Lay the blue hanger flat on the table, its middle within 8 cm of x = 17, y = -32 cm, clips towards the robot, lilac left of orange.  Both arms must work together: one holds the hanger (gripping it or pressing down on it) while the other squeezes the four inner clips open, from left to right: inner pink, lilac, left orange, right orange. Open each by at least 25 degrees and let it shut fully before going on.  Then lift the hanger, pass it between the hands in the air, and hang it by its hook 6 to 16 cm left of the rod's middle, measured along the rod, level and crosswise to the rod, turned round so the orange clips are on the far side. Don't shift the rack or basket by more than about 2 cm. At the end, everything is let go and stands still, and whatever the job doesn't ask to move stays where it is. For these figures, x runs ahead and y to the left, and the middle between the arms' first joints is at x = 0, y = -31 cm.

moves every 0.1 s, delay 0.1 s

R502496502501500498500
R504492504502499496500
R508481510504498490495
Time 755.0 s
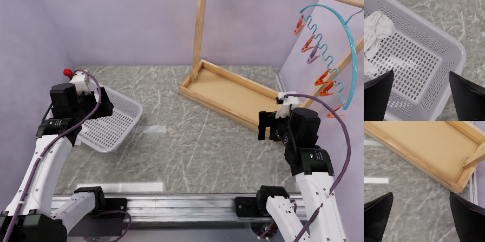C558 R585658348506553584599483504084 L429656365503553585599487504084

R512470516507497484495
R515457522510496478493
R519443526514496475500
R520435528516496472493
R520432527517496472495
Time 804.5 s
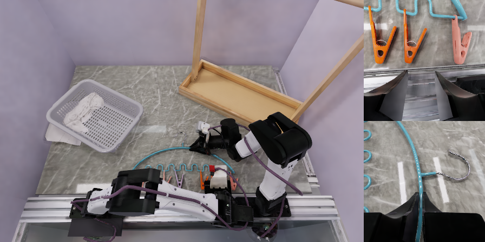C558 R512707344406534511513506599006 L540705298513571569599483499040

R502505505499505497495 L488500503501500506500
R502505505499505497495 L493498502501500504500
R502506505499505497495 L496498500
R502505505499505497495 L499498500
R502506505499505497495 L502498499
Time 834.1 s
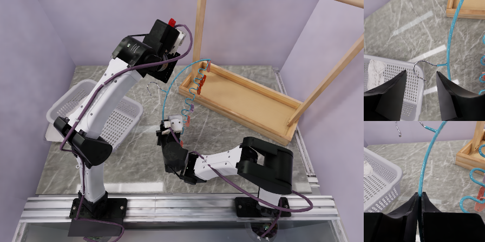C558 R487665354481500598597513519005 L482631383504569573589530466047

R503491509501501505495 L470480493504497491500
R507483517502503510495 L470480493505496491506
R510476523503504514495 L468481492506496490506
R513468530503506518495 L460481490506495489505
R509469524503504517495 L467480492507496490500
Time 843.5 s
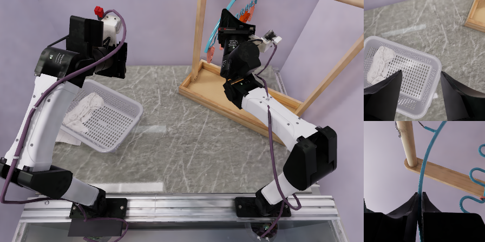C558 R537588405516467593522593530005 L451619376506559580598511485059

R502503494
R502503494
R502504495
R503504495
R503502495
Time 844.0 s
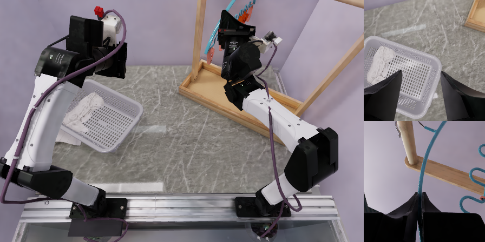C558 R537589404514467593521593530005 L451619376506559580598511485059

R502500496
R501500498
hold
hold
hold
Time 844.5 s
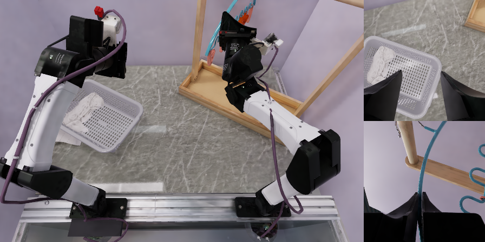C558 R537589403514466593521593530005 L451619376506559580598511485059

hold
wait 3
R500501501500501500535
R500501501500501500535
R500501501500501500530
R499506503
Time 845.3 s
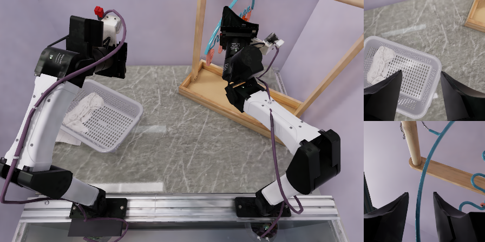C558 R537587402515464592519592533038 L451619376506559580598511485059

R499508504497501498500
R499508504497501498500
R499508504497501498500
R501509500497501498500
R504509496497501498500
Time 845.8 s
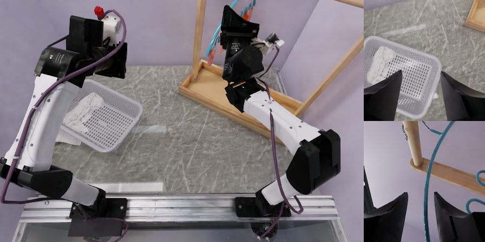C558 R538587402515464592519592533039 L451619376506559580598511485059

R511510485497500497500
R518508475497500497500
R523503465497499495508
R527498462497498492508
R518500474497498493506
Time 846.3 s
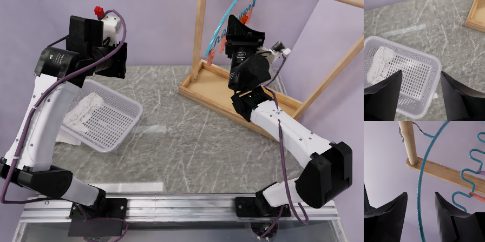C558 R543590394515467593521593530043 L451619376506559580598511485059

R514506480494496489507
R507513486491495486507
R506521489489494483505
R504517491491495486500
R502513492492495488505
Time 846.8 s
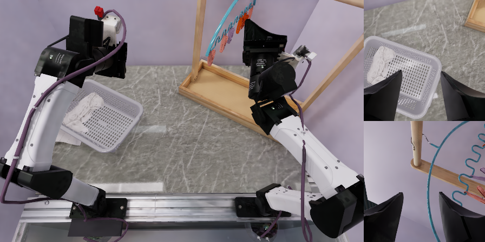C558 R551587384511468594529592527053 L451619376506559580598511485059

R499514495492495489505
R500516496492496489500
R501513496493496490500
R502510495494496491500
R501509497495497492500
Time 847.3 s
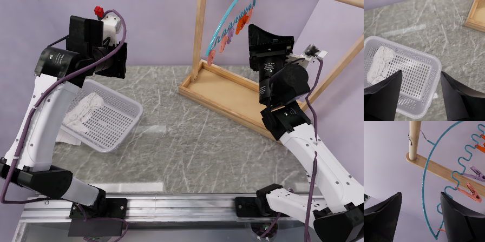C558 R553588380505473596537590523057 L451619376506559580598511485059

R500508497495497492500
R500507497496497493500
R501505497496497494500
R501502498498498495500
R499501500499498496500
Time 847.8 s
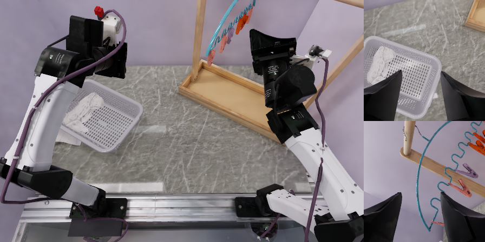C558 R555590378502478597542589520057 L451619376506559580598511485059

R498500501500498497500
R498499502
R499499502
R500499502
R499498501
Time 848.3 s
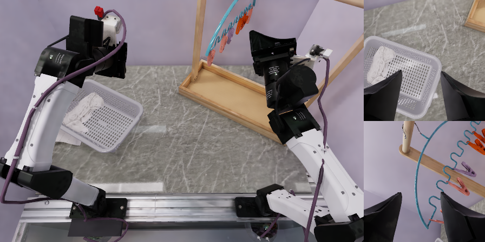C558 R555591377500478598543588520057 L451619376506559580598511485059

R499498501
R499498501
R499498501
R500498501
R500498501
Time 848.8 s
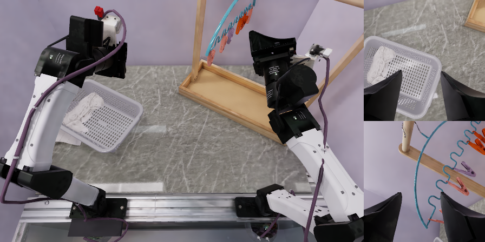C558 R554591378499478598544587520057 L451619376506559580598511485059

R500497500
R500496499
R500497499
R501498499
hold
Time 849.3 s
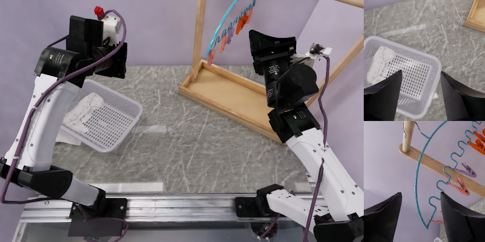C558 R554591378499478598544587520057 L451619376506559580598511485059

hold
hold
hold
hold
hold
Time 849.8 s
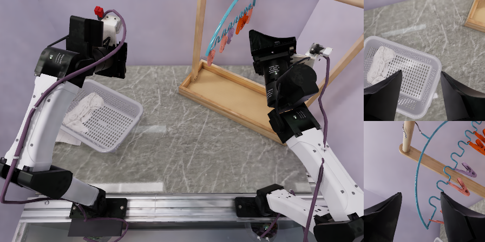C558 R554591378499478598544587520057 L451619376506559580598511485059

hold
hold
hold
hold
hold
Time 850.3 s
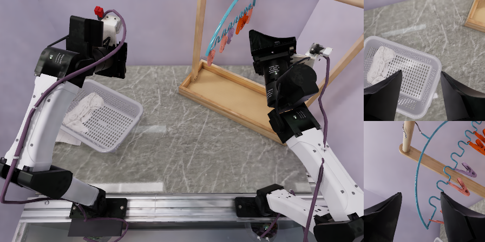C558 R554591378499478598544587520057 L451619376506559580598511485059

hold
hold
hold
hold
hold
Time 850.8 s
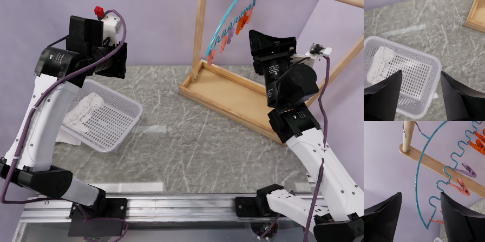C558 R554591378499478598544587520057 L451619376506559580598511485059

done
